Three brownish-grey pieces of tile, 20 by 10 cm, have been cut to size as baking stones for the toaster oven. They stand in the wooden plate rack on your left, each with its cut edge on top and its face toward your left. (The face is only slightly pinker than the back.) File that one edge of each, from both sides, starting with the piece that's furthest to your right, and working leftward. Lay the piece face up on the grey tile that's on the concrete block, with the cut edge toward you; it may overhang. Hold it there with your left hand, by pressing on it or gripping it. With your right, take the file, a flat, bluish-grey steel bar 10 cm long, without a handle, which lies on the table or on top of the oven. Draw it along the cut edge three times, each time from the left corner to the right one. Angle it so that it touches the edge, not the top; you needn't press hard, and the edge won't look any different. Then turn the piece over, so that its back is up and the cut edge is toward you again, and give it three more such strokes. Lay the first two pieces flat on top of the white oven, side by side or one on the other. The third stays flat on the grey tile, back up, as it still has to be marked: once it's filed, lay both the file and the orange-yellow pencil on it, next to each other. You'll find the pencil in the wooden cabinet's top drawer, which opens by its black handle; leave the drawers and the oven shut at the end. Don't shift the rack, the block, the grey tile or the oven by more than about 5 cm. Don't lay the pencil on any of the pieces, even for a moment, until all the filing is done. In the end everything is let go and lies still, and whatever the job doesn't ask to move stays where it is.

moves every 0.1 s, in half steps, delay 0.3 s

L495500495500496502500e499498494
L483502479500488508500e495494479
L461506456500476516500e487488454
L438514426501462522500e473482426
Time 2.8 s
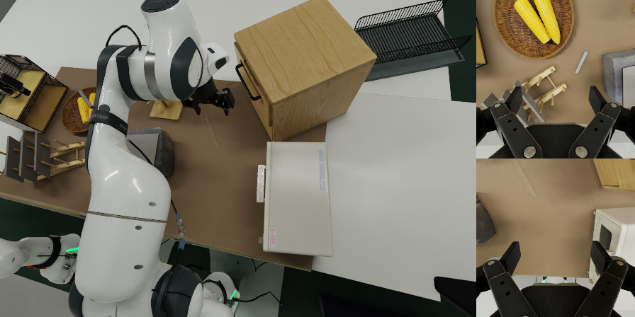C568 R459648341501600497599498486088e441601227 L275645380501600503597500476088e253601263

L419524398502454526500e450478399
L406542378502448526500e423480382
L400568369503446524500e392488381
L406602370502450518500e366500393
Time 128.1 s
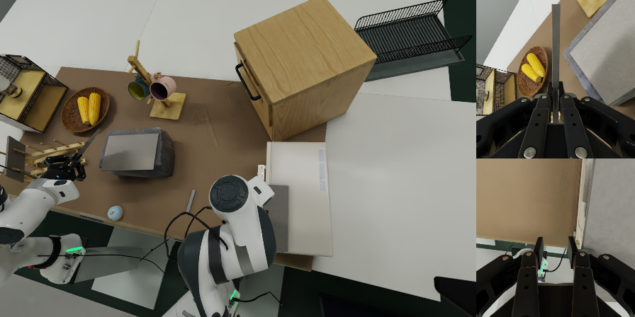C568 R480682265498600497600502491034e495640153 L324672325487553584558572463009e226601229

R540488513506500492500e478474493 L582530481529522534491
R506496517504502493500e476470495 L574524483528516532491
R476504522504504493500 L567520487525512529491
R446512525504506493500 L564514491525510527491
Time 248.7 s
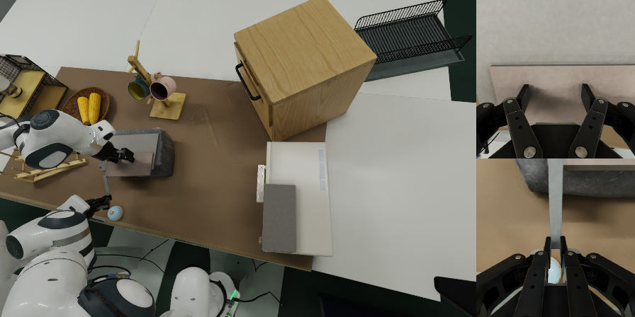C568 R334706291501586552600500498014e427596208 L353698326501600500600499498071e264600252

R548500513494500499490 L506510501
R570500510490500500490 L506510501
R588498506485498499490 L506510501
R596496498484498500490 L506510501
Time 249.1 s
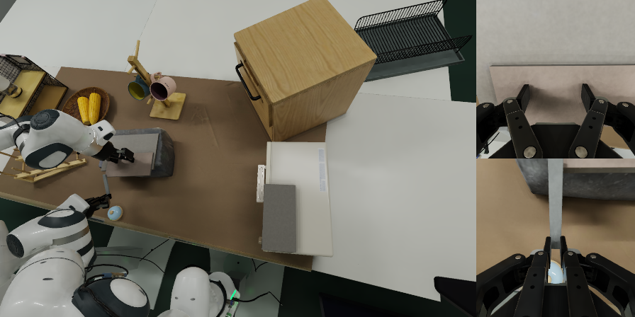C568 R333707293501585552600500497014e425597208 L353698326501600500600499498071e264600252

R597496492482498502490 L506510501
R595496486482496502490 L506510501
R592496483480496501490 L506510501
R592496483480496501490 L506510501
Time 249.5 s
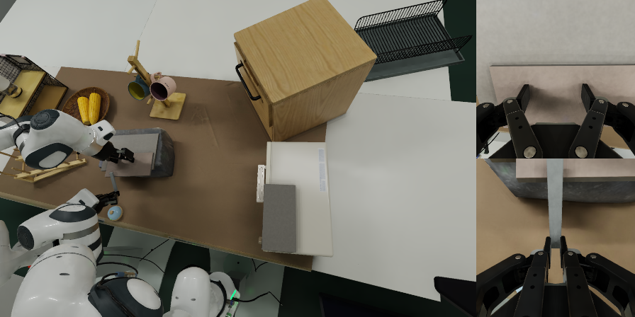C568 R343707295502587549600500496014e431596209 L353698326501600500600499498071e264600252

R592496481480496501490 L506510501
R594496480479498499490e591508483 L506510501
R594498478479498499490e590510481 L506510501
R594498478479498499490 L506510501
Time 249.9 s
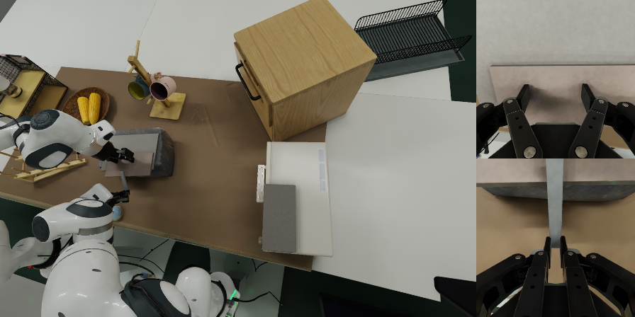C568 R355707296501590544600501497014e442596209 L353698326501600500600499498071e264600252

R591498477479498499490 L506510501
R589498475479496499490 L506510501
R589498475480496501490 L506510501
R587498476478496501490 L506510501
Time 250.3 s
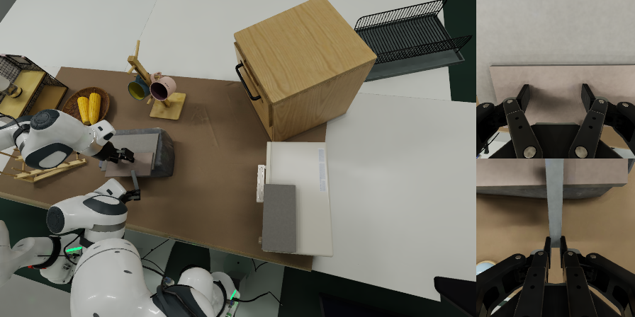C568 R368706295501593537600500496014e454597207 L353698326501600500600499498071e264600252

R583498477480496503490 L506510501
R575500477482496502490 L506510501
R562500477484496502490 L506510501
R542502476486496501490 L506510501
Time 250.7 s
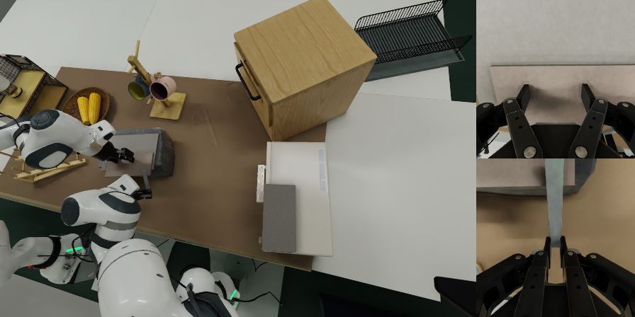C568 R379706295502595532600499496014e462599204 L353698326501600500600499498071e264600252

R529482467488496501490 L506510501
R523464456490496500490 L506510501
R517466459492496500490 L506510501
R513474466492496500490 L506510501
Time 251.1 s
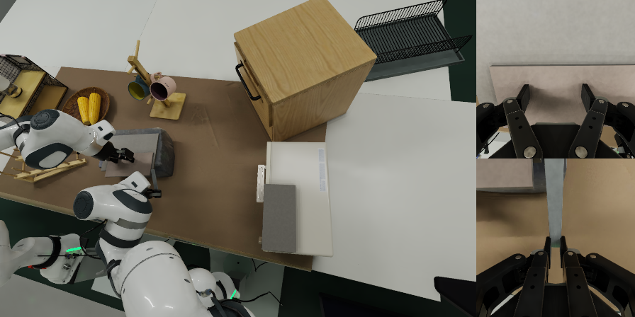C568 R387705294501596528600500496014e470602202 L353698326501600500600499498071e264600252

R510488473492496500490 L506510501
R512498479492496500490 L506510501
R510502481492496500490 L506510501
R510502481491496498490 L506510501
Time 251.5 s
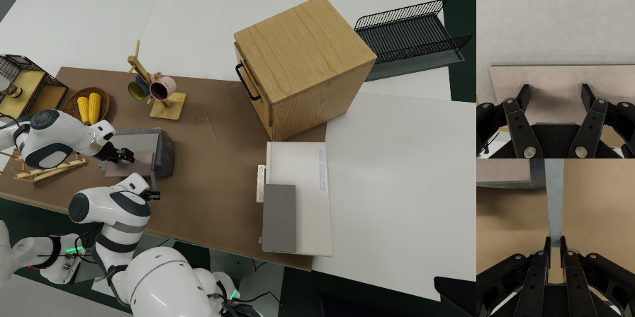C568 R388701292501596527600500496014e475604200 L353698326501600500600499498071e264600252

R507500486494496499490 L506510501
R504498491 L506510501
R501498496 L506510501
L506510501
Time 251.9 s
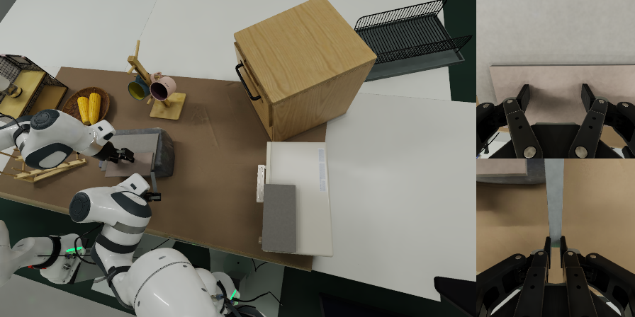C568 R389701290501597525600500497014e476604199 L353698326501600500600499498071e264600252

L506510501
L506510501
L506510501
L506510501
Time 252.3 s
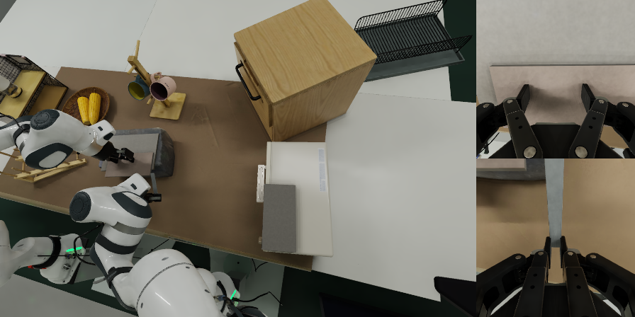C568 R389701289500597524600500498014e477605199 L353698326501600500600499498071e264600252

R470502503 L506510501
R441502503 L506510501
R413504506 L506510501
R417504513 L506510501
R408504519503504497490 L506510501
R401504525506506499490 L506510501
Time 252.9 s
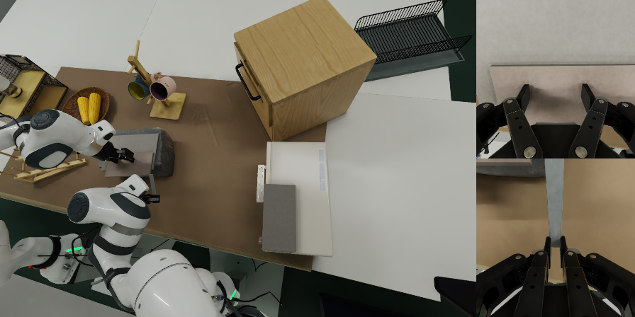C568 R386701287499597523600501499014e475604199 L353698326501600500600499498071e264600252

R389502526506506499490 L506510501
R407502526506506499490 L506510501
R405506526512506497490 L506510501
R400508529516506498490 L506510501
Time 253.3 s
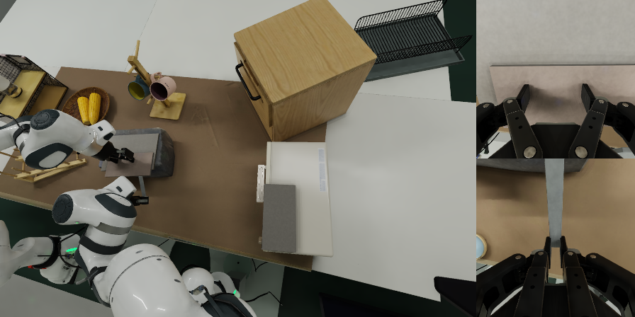C568 R375701287499598522600501500014e467601204 L353698326501600500600499498071e264600252

R389512528518506500490 L506510501
R407510524516504500490 L506510501
R406516528520504499490 L506510501
R401518531525504500490 L506510501
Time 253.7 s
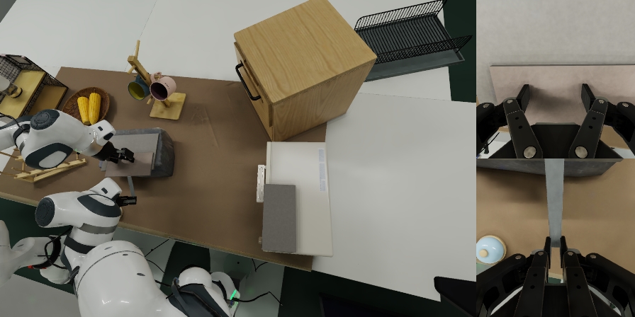C568 R364702288500597526600500500014e456598207 L353698326501600500600499498071e264600252

R393522535529504501490 L506510501
R407518534527504500490 L506510501
R406524538529504500490 L506510501
R401526543531502501490 L506510501
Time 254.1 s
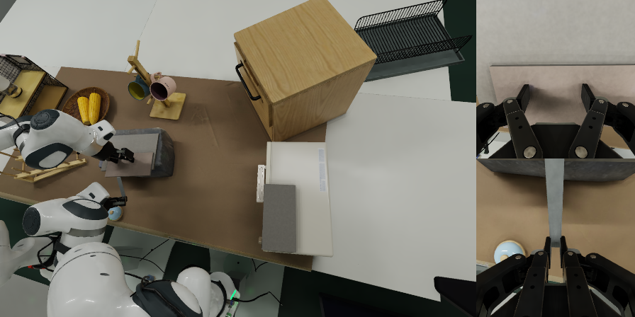C568 R352704288500595533600500499014e444596208 L353698326501600500600499498071e264600252

R404524545531502501490 L506510501
R419522541523502501490 L506510501
R433518538517502502490 L506510501
R451510536513500503490 L506510501
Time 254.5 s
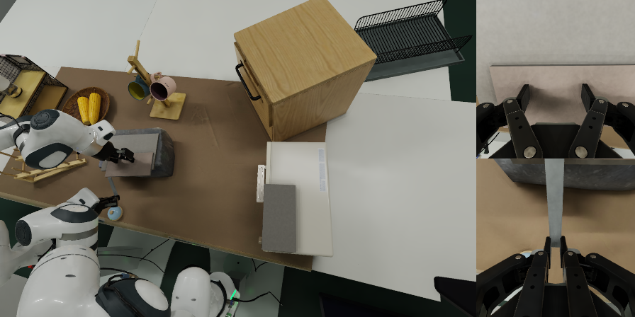C568 R341707291501590543600499498014e432596209 L353698326501600500600499498071e264600252

R464504531509500504490 L506510501
R490502527505500503490 L506510501
R512500524501500504490 L506510501
R536500520497500505490 L506510501
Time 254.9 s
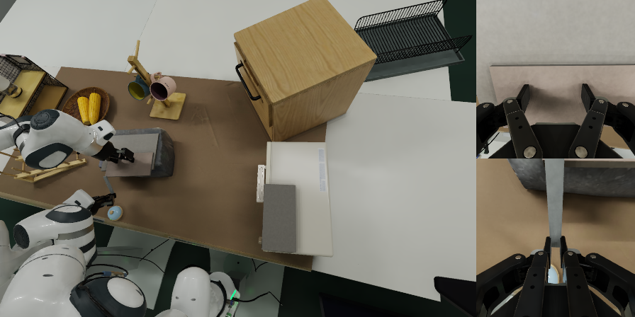C568 R335711294503588548600498498014e422597209 L353698326501600500600499498071e264600252

R552498513493498506490 L506510501
R567498505491498506490 L506510501
R576496499487498507490 L506510501
R577494494487498507490 L506510501
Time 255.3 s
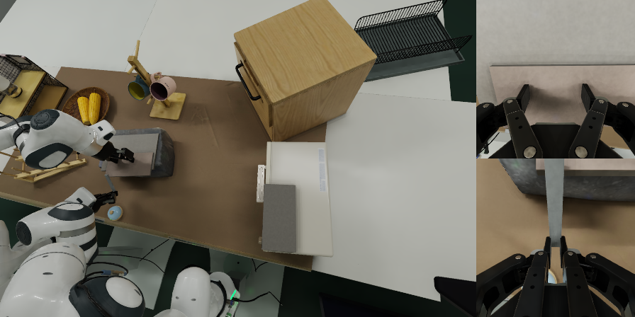C568 R337711296504588547600497497014e422597209 L353698326501600500600499498071e264600252

R576494493485498508490 L504510501
R575494489485496508490 L506510501
R577496488485496506490 L506510501
R577496488485498506490 L504510501
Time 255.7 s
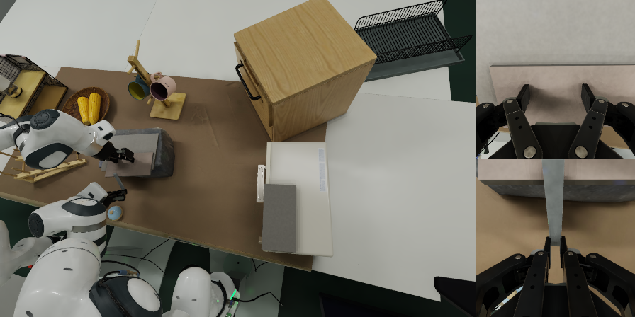C568 R348711298504590543600497496014e430596210 L353698326501600500600499498071e264600252

R579496486485498506490 L504510501
R577494486484498504490 L504510501
R577494486486498503490e579506486 L506510501
R577494488486498503490 L504510501
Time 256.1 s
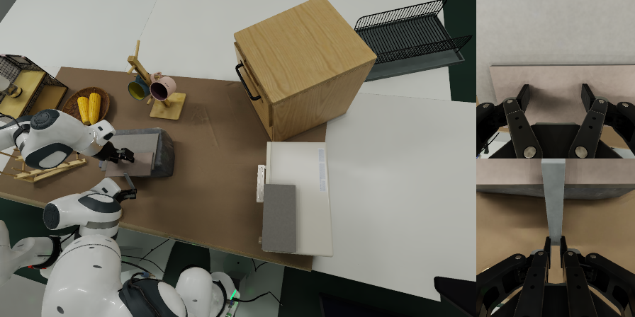C568 R359711297503593537600498497014e440596209 L353698326501600500600499498071e264600252

R577494488486498503490 L506510501
R575496489486498503490 L504510501
R575496489485498506490 L504510501
R569496488487500505490 L504510501
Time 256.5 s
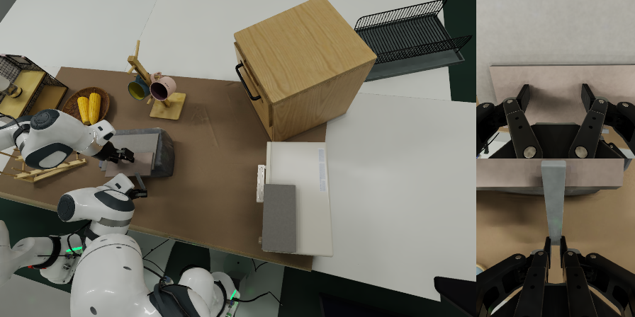C568 R371711297503595530600498497014e450596208 L353698326501600500600499498071e264600252

R563496489489500505490 L504510501
R551498490491498504490 L504510501
R531498493493498504490 L504510501
R519484477 L504510501
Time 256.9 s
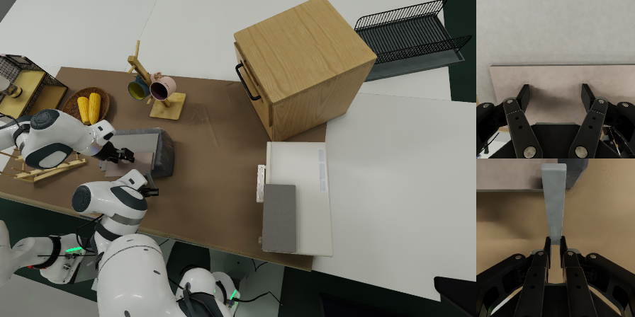C568 R383710296502597524600498497014e459598205 L353698326501600500600499498071e264600252

R514470462 L504510501
R508472465 L504510501
R504478474 L504510501
R503488487 L504510501
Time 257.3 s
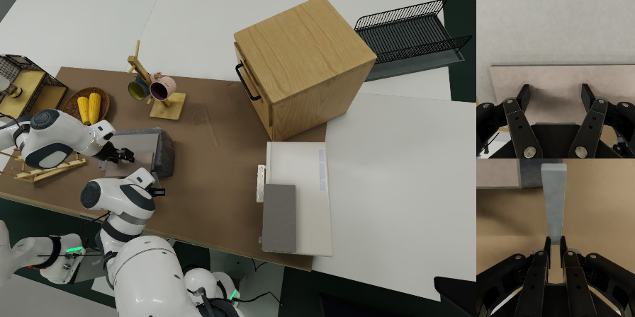C568 R388709295502598521600498497014e465600203 L353698326501600500600499498071e264600252

R503496493 L504510501
L504510501
L504510501
L504510501
